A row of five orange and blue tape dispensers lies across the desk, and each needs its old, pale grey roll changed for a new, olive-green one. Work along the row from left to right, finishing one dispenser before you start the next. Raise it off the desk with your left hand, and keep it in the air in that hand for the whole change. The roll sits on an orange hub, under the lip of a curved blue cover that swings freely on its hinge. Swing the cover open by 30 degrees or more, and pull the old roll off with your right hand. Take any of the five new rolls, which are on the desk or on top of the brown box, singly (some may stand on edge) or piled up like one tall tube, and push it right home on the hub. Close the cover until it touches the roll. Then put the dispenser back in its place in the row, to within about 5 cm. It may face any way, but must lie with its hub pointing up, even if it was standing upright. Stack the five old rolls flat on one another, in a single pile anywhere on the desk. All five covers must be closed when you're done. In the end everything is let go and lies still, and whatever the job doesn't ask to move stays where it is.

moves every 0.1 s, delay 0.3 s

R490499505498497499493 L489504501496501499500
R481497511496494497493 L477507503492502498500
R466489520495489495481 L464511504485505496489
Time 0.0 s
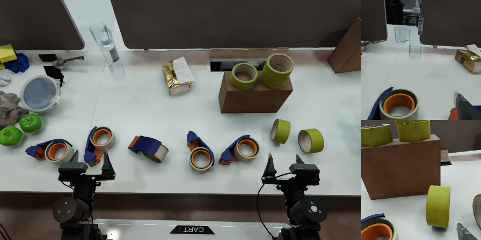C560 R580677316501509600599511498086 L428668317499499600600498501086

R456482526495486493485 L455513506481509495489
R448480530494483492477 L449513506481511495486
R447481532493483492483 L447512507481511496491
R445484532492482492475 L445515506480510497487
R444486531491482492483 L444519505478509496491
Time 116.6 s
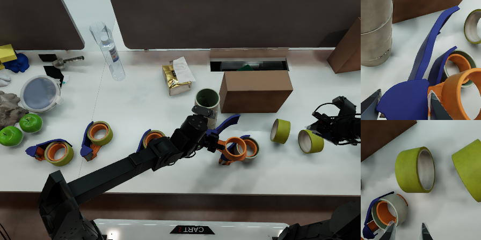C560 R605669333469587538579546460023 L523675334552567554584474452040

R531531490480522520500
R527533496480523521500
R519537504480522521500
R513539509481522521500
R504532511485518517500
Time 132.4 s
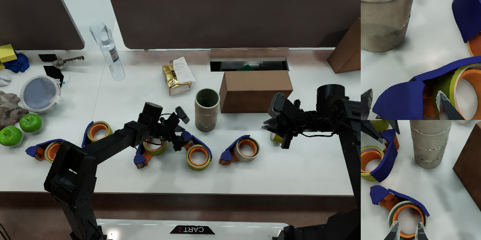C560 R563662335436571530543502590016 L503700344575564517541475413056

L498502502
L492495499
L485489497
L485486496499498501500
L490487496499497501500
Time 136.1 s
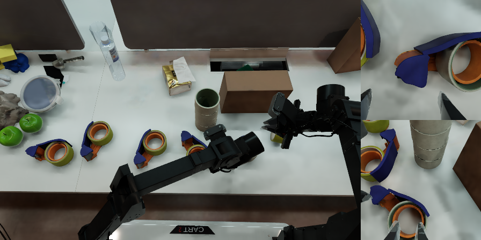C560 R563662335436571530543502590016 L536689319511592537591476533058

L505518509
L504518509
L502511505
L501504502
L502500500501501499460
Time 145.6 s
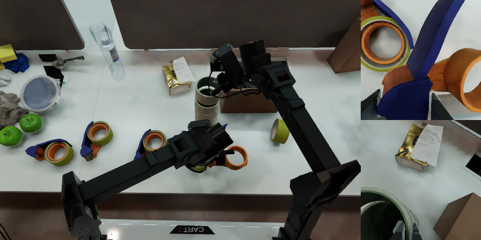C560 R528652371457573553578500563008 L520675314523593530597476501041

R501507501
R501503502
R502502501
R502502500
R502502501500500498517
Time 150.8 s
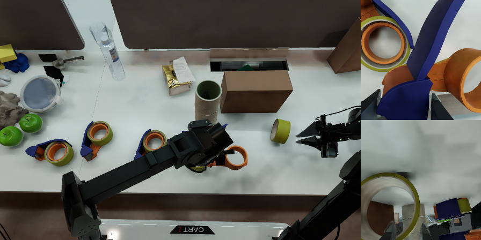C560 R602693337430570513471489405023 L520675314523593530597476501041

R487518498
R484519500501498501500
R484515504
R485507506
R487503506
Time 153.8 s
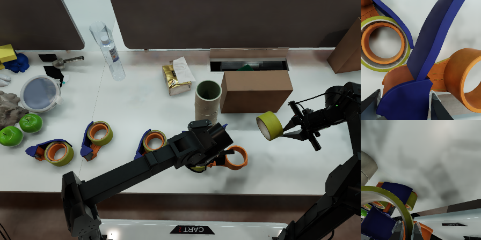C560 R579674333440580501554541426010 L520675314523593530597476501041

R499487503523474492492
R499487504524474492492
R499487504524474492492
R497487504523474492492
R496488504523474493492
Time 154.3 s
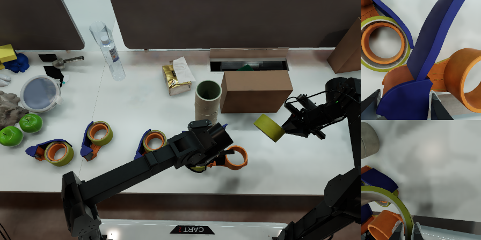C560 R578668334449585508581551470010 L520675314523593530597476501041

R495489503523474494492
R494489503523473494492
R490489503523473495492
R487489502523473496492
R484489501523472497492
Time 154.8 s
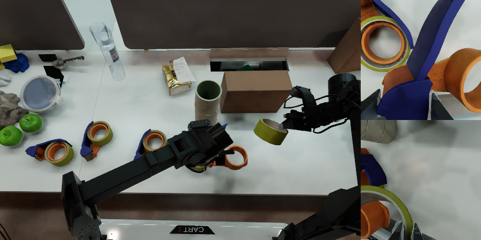C560 R577662334453586518588545517010 L520675314523593530597476501041

R482489501523471497492
R478490500522471499492
R475490498521470500492
R469491495520470501492
R465493493519469502492
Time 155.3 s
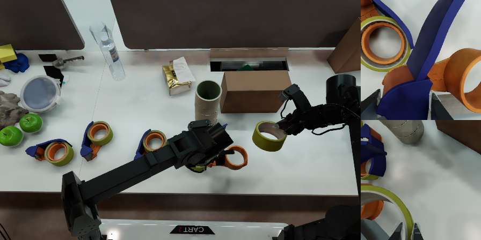C560 R571658333450583525573525564010 L520675314523593530597476501041

R457496490516468504492
R450498487513468506492
R453503486509473507492
R459507488505478507492
R477514495503488504492
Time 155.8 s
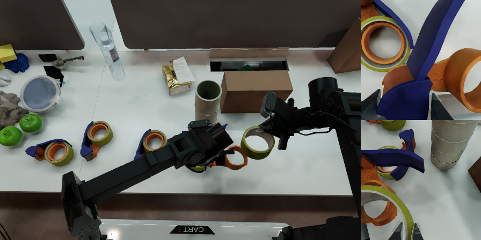C560 R552656327436575516528503596010 L520675314523593530597476501041

R489519500502495503492
R497512503
R498502504
R498498503
R498498502
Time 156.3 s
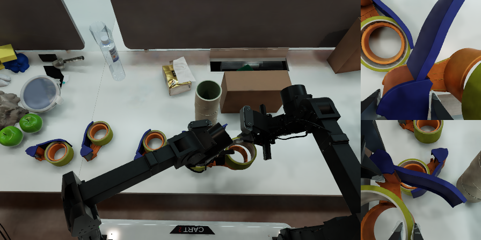C560 R542662323431572506509501600010 L520675314523593530597476501041

R498498502
R498499502
R498499502
R498499501
hold
hold
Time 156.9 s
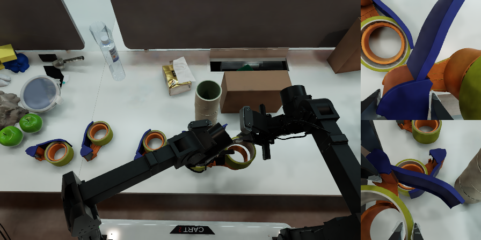C560 R542662324430571507509499600010 L520675314523593530597476501041

hold
R500503501
R500506502
R500505502
R500503501
hold
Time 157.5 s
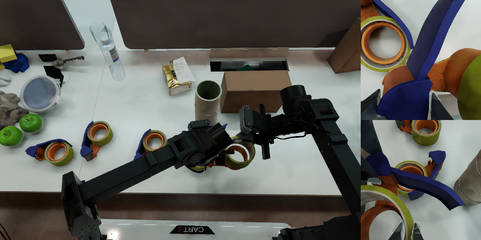C560 R542663324429571507509499600010 L520675314523593530597476501041

R500504500
R500506500
R500504500
R500504500
R500506500
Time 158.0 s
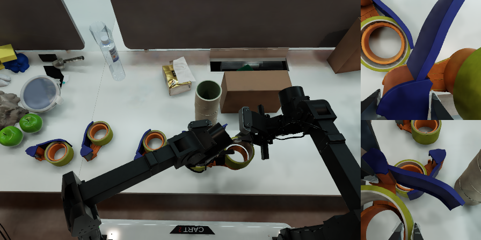C560 R542665325429571507509500600010 L520675314523593530597476501041

R500505500
R500505501
R500506501
R500506500
R500507500
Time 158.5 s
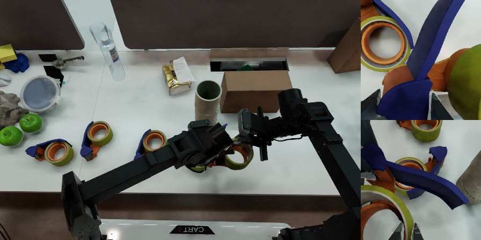C560 R542667325429571507509500600010 L520675314523593530597476501041

R501507500
R501506500
R500506500
R500507501
R500506501
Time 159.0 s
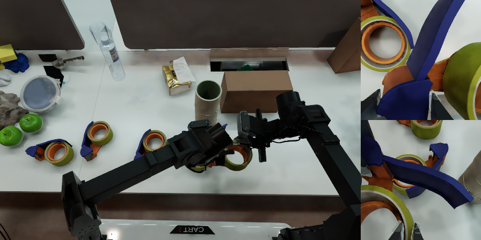C560 R542670325429571507509500600010 L520675314523593530597476501041

R500507500
R500508500
R500507500
R500503500
hold
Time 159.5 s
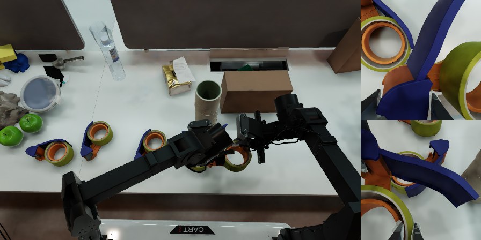C560 R542674325429570507509499600010 L520675314523593530597476501041

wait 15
R501501500500500500515
R501501500500500500515
R500501500500500500511
L499499502
L499499502
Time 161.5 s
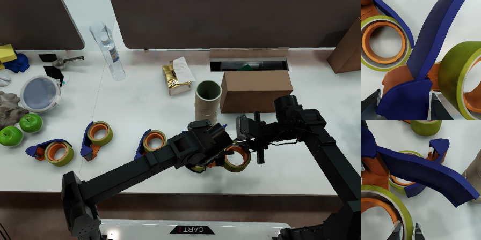C560 R542674325429570507509499600016 L520675313523593529597476500041

L499499502
hold
R500490499 L500499502
R500480499
R502475500500502501516
R504476503501505501516 L498501497
R519473510501511501530 L500502496502503504490
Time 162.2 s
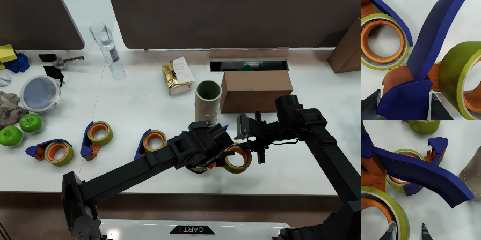C560 R542672325430571506509500600023 L520675314524592531597475499041

R533469516501516500523 L502503496507506508490
R544467519501519500512 L506505496516512515490
R547466519501520500500 L509508496521516520490
R538474515501516501500 L512508496525518522490
R527483511500511501500 L513506498528518522490
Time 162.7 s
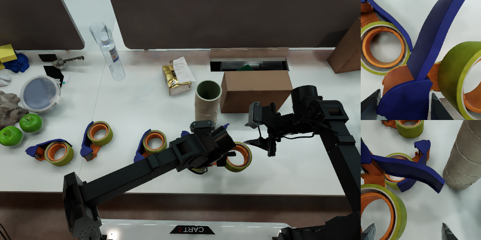C560 R551662329432571517524500597059 L521675314520591536598481495041

R513491506500505501500 L515504497528515520490
R504494503 L516503495526513518490
R501496502 L515500494520507511490
R501496503 L513498494514503505490
R501496503 L512498497508497498490
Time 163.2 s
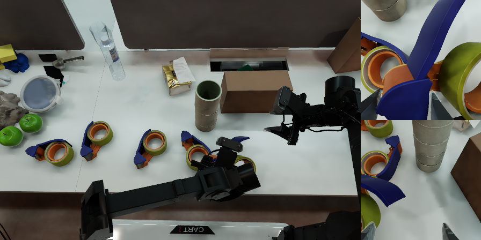C560 R564653334436571529542501591059 L529678310508574567591522465041

R501496503 L513499498504494494490
R500496503 L511507506496486488490
R500497502 L509516512490480484490
R500498501 L505525517483476482490
L501529521480474482490
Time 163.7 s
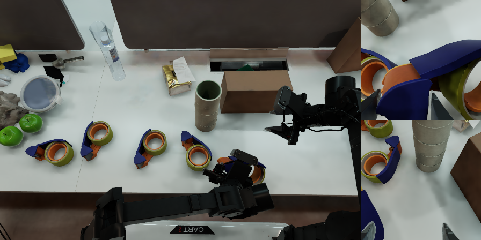C560 R564653334436571529542500591059 L537679307509567573593520470041

L500531522478474482490
L500531521477475481490
L499529518478478483490
L500526517480480485490
L502520510487487490490
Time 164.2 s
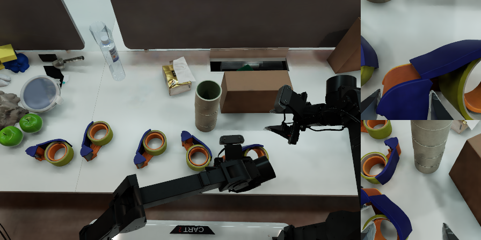C560 R564652334436571530542500591059 L539689317506583555599489505041

L502517503492493495490
L502515497496498498490
L501517497
L499513498
L500507499
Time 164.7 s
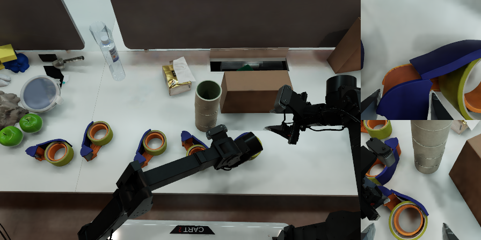C560 R564652334436571530542500591059 L539699324511592538591475533041

L499504499
L499504498
L499504499
L499504498
L499504498
L499503499
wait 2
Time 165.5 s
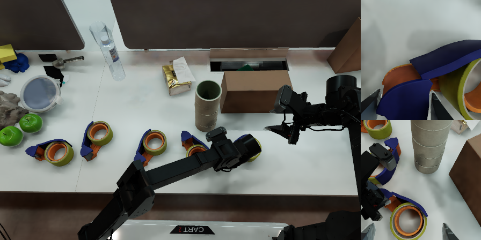C560 R564652334436571530542500591059 L539701323511592538591475533041

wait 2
L500500500500500500518
L500500500500500500518
L500500500500500501515
hold
L498501499
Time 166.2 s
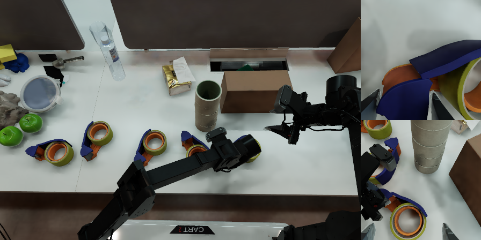C560 R564652334436571530542500591059 L539702323511592537591475533049

L498502499
L499502499
L498491495
L497480491
L497473491501500499512
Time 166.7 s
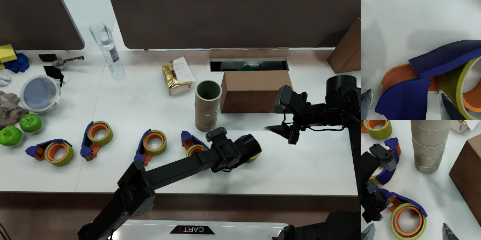C560 R564652334436571530542500591059 L539701323511592537591476533057

L498469494501500499512
L496458491501500499514
L493449486500500500508
L493452485
L492462488
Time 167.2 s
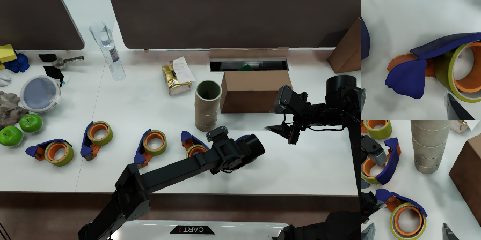C560 R564652334436571530542500591059 L538691320510592537591476533072

L493482493
L496494497
L498499499
hold
hold
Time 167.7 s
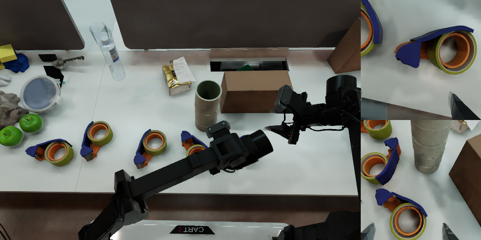C560 R564652334436571530542500591059 L537676315511592538591476533076

hold
hold
hold
hold
hold
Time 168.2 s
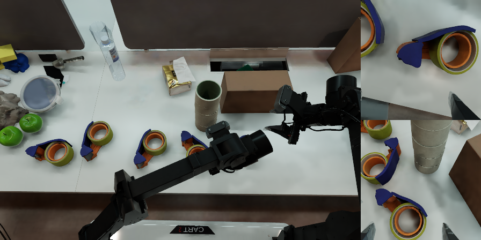C560 R564652334436571530542500591059 L536676315511592537591476533076

hold
hold
hold
hold
hold
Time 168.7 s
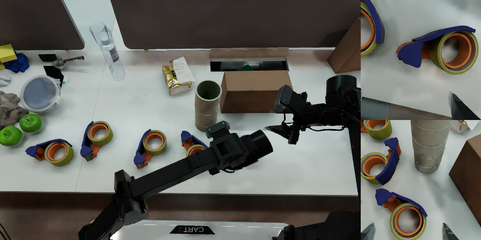C560 R564652334436571530542500591059 L536676315511592538591476533076

done
